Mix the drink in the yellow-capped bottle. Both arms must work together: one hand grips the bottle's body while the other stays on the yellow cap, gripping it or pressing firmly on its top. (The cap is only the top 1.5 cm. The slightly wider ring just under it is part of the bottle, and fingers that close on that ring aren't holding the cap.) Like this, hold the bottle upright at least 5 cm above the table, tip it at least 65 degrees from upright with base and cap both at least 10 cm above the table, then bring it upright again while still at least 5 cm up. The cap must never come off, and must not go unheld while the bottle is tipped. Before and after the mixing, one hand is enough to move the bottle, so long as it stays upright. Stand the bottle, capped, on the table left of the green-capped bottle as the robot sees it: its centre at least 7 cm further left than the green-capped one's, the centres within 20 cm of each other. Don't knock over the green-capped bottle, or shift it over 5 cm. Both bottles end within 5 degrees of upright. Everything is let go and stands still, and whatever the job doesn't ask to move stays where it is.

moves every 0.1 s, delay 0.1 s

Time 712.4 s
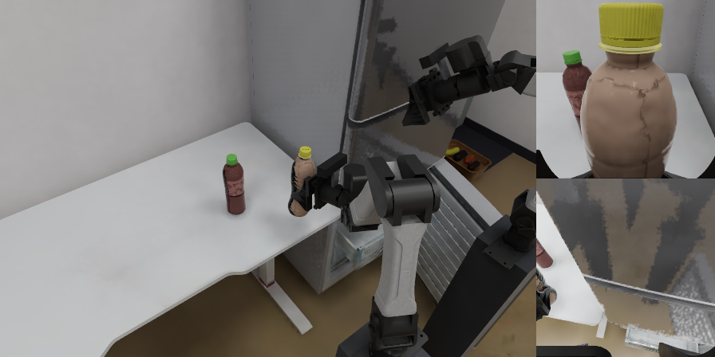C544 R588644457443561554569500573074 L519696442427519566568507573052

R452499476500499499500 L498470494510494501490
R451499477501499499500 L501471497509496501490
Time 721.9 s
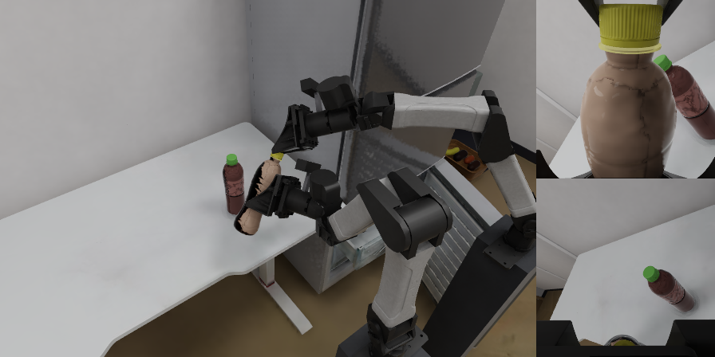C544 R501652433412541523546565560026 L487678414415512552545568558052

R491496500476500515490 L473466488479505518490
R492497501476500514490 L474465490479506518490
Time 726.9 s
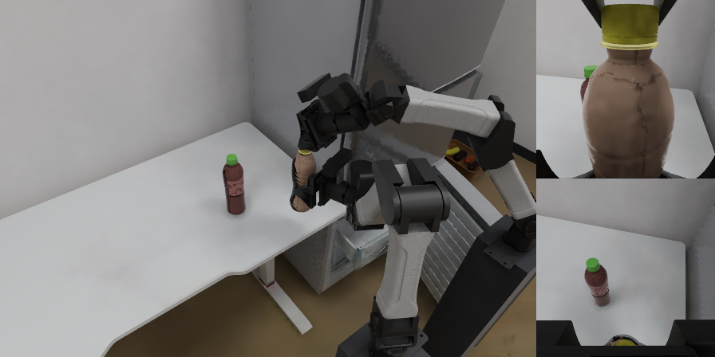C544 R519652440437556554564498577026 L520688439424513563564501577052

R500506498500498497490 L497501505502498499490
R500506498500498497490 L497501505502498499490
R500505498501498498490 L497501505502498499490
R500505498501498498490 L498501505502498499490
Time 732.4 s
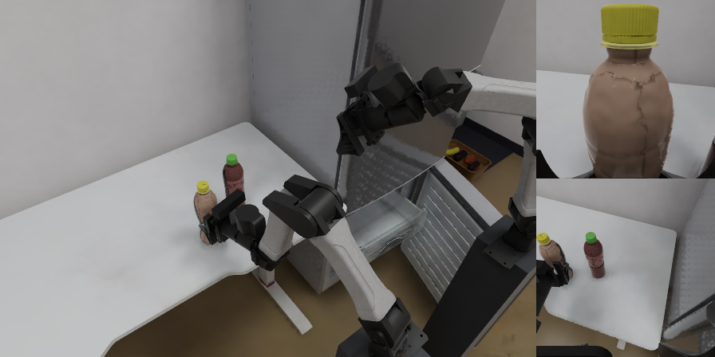C544 R544643430438560550559495580074 L454710428424511565565499576052

R506482504502503505500 L508504499497503498490
R506482504502503505500 L507504499497503498490
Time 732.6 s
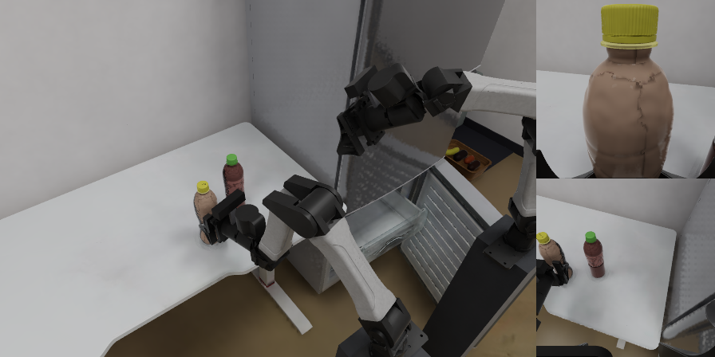C544 R544643430438560550559495580074 L454710428424511565565499576052

R506482504502503505500 L507504498497503498490
R506482504502503505500 L507504499497503498490
R506482504502503505500 L507504499497503498490
R506482504502503505500 L507504499497503498490
R505484504501503505500 L507504499497503498490
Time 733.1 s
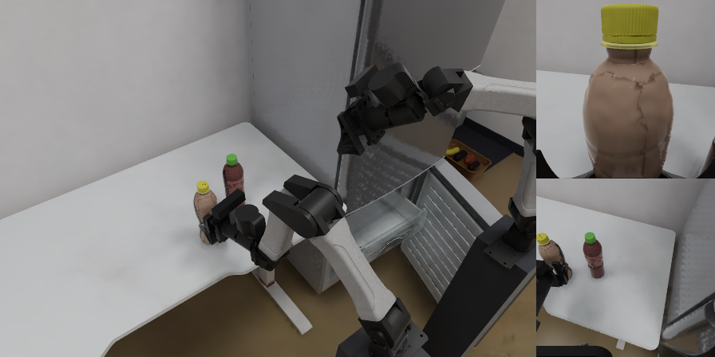C544 R545642431438559551560495580074 L454710428424511565565499576052

R503489503501502503500 L507504499497503498490
R501496501 L507504499497503498490
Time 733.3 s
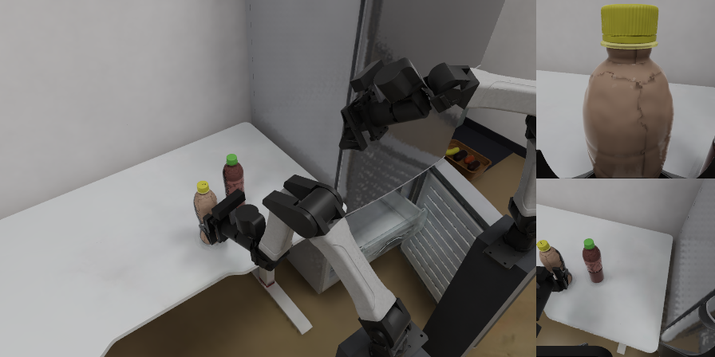C544 R546639431437557552561496579074 L454710428424511565565499576052

L507504499498503499490
L507504499498503499490
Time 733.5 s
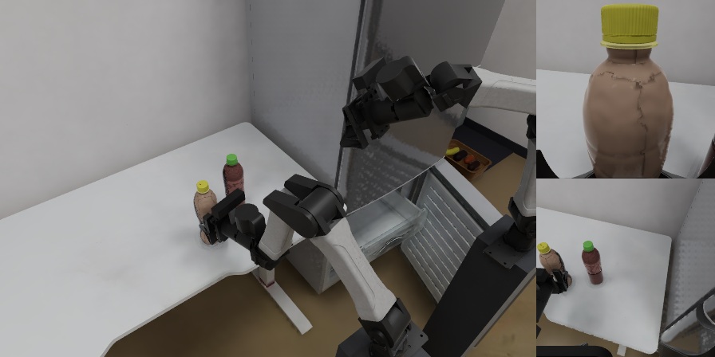C544 R546639431436557553561496579074 L454710428425512565565499576052

L507504499498503499490
L507504499499502499490
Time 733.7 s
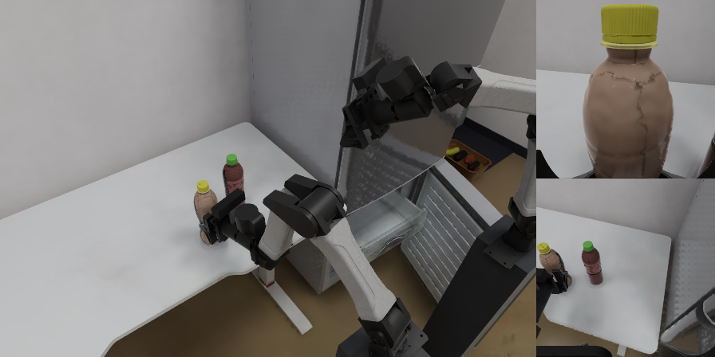C544 R546639431437557553562496579074 L454710428425512565565500576052

L509516497497502496523
L511527494495502494523
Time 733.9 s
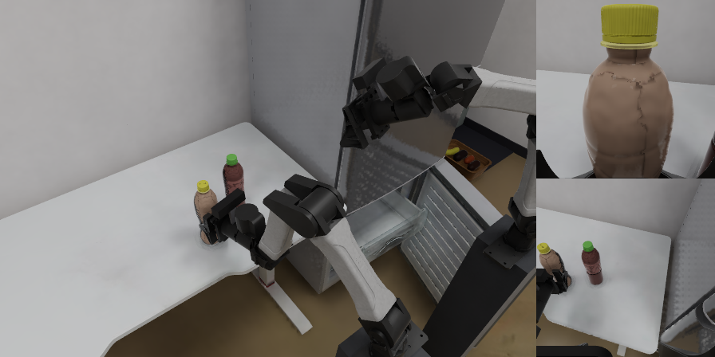C544 R546639431437557553562496579074 L454710428425512565566500576052

L510527494495502494522
L510526494495502494500
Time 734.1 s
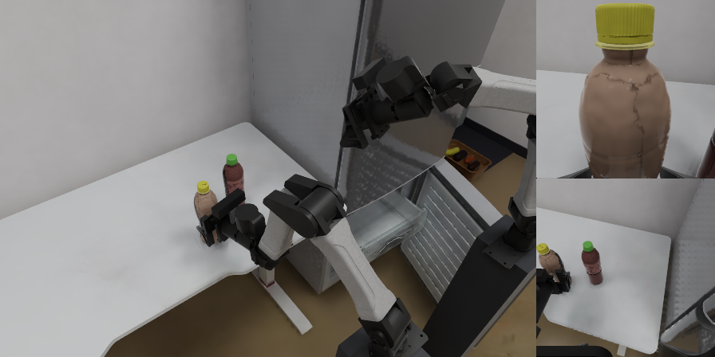C544 R546639431437557553562496579074 L455711428425512565566500575074

L522529480492501491500
L534533466489501488500
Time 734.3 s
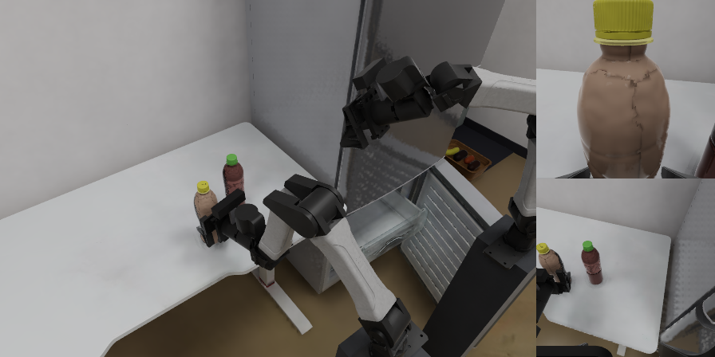C544 R546639431437557553562496579074 L456712428426514566566500575074

L545524456488501487500
L546509456490502489500
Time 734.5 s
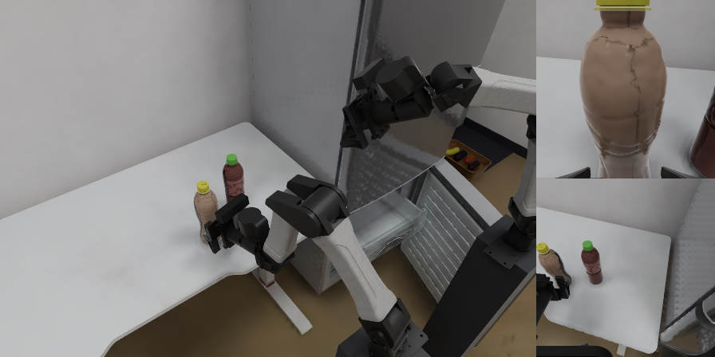C544 R546639431437557553562496579074 L461716423427522565567500575074

L542495459492502491500
L540491462492502492500
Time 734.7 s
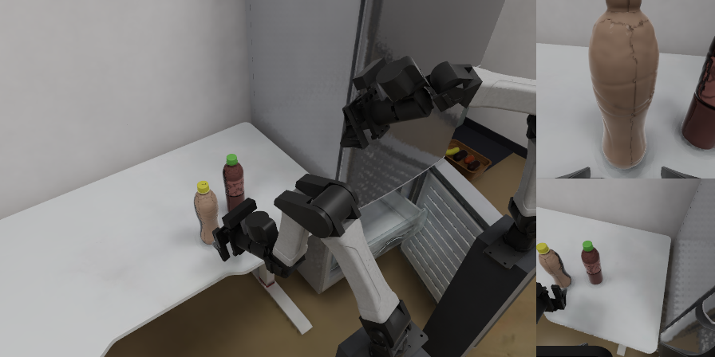C544 R546639431437557553562496579074 L468714417429528564567499574074

L534496468493501493500
L527500474494501494500
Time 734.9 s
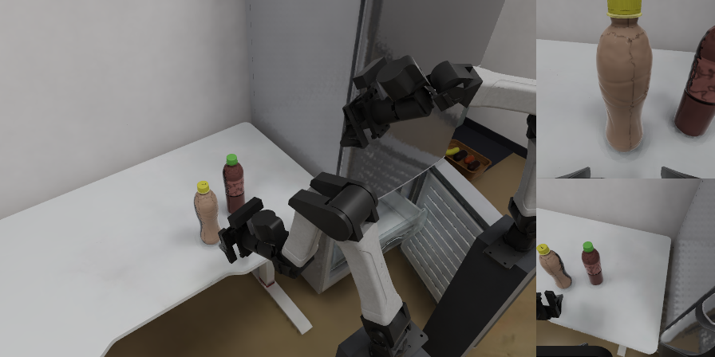C544 R546638431436556553562496579074 L473710412430532564567499574074

R499502500 L510491489499500499500
R499502501 L497478501503499504500
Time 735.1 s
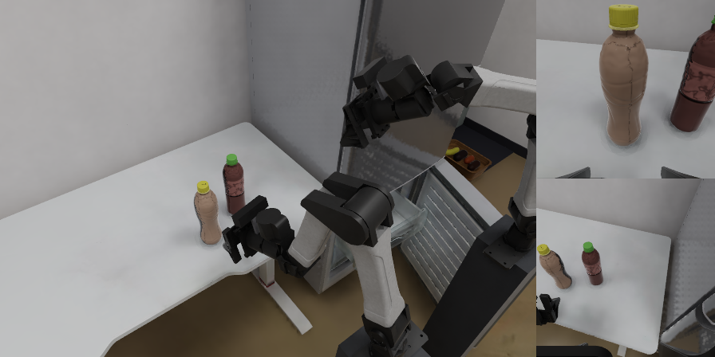C544 R546638431436556553562496579074 L475707410430532564568499574074

R499502500 L495485502503499504500
R499502500 L497495501
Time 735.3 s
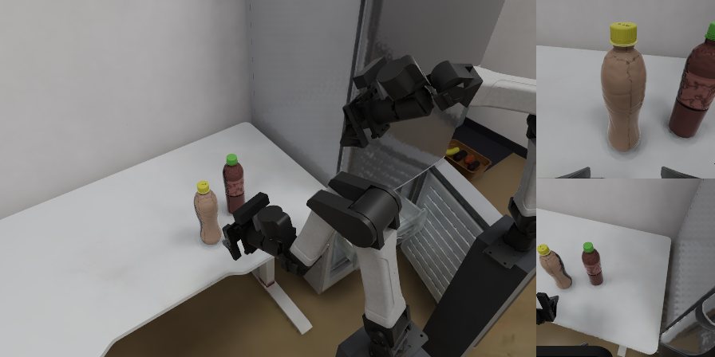C544 R546638431436556553562496579074 L474701411429528565568499574074

R499502501 L500503498
R499502500 L501506497
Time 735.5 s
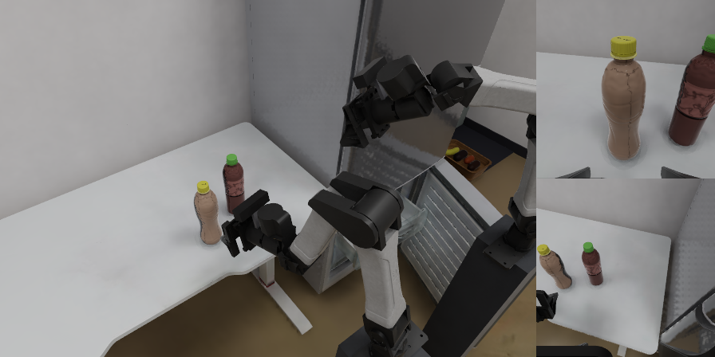C544 R546638431436556553562496579074 L474701411429527565568499574074

R499502500 L501506498
R500502500 L501506498
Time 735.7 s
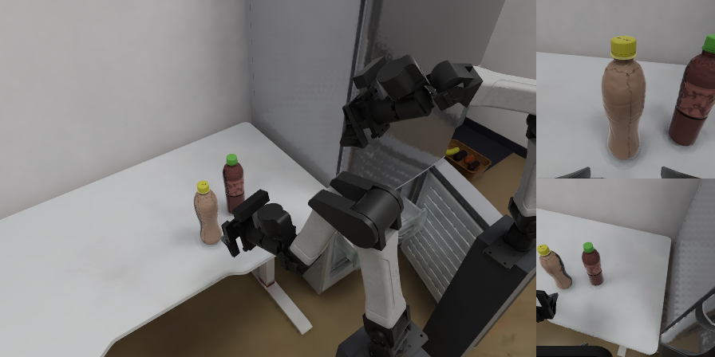C544 R546638431436556553562496579074 L474701411429527565568499574074

R500502500 L501506497
R500503500 L501506498
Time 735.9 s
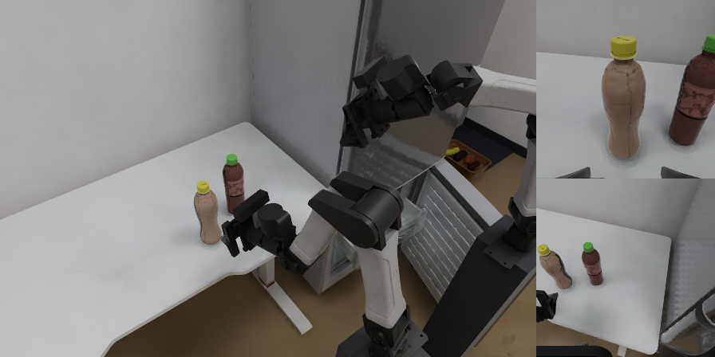C544 R546638431436556553562496579074 L474701411429527565568499574074

R500503500 L501506498
R500503500 L501506498
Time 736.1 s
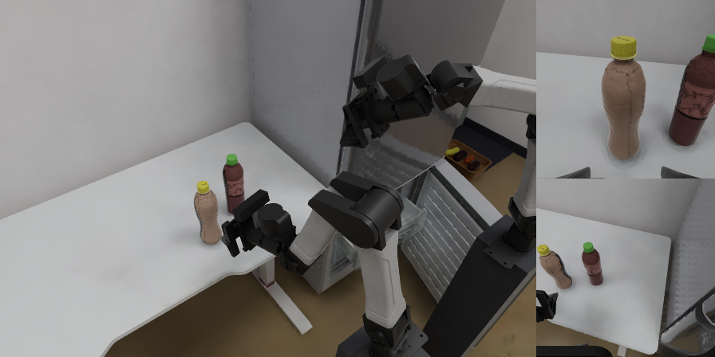C544 R546638431436556553562496579074 L474701411429527565568499574074

R500503501 L501506497
R500503500 L501506497
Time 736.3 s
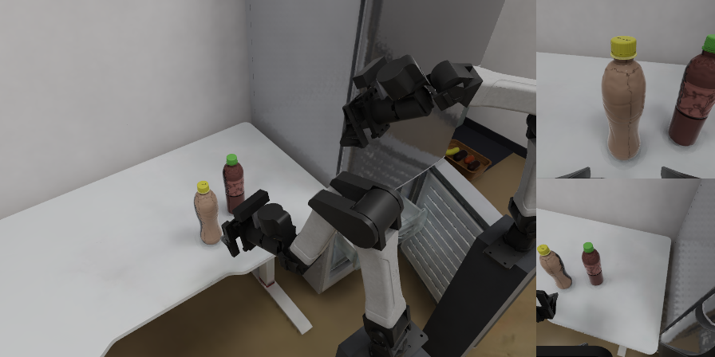C544 R546638431436556553562496579074 L474701411429527565568499574074

R500503500 L501506498
R500503500 L501506498
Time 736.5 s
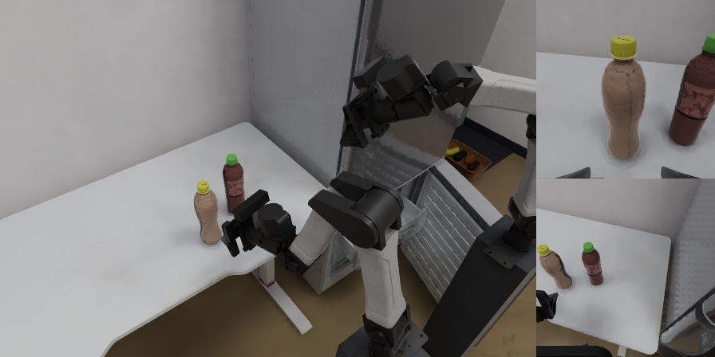C544 R546638431436556553562496579074 L474701411429527565568499574074

R500503500 L501506498
R500503500 L501506497
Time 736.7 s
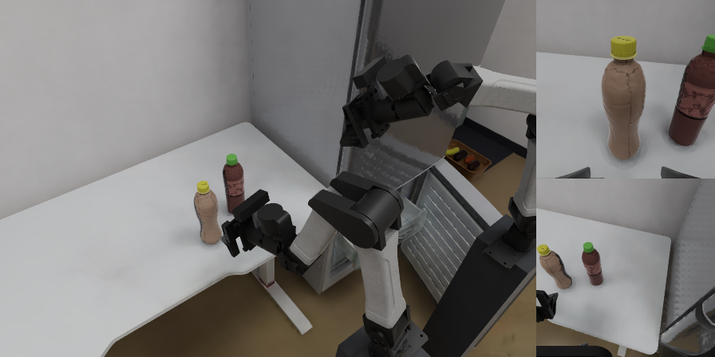C544 R546638431436556553562496579074 L474701411429527565568499574074

R500502500 L501506498
R500503501 L501506498
R500503500 L501506498
R500503500 L501506497
R500502501 L501506497
R500503500 L501506498
R500503500 L501506498
done
